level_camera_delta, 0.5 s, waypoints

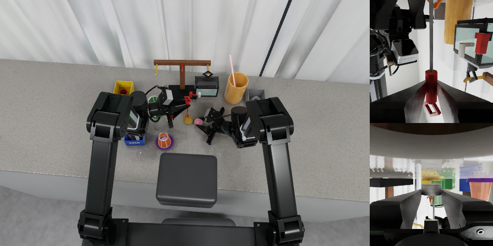R 66 893 452, -85 37 38, -41 0 -91, 33. L 10 773 469, 98 0 20, -20 0 98, 15. Camera 920, 0 89 45, 100 0 0

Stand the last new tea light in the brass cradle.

R490500506501500500493 L500500500500500500485
